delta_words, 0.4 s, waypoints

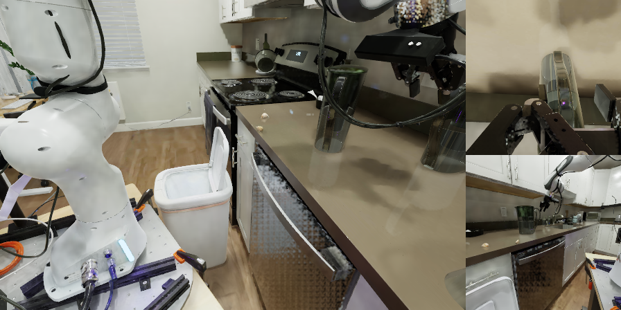R 416 121 481, 50 85 18, -33 0 94, 54. Camera 349, 0 48 88, 100 0 0

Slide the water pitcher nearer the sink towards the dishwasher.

R right 10 up 8 away 7 tipaway 1 ccw 2 tipright 2 close 1
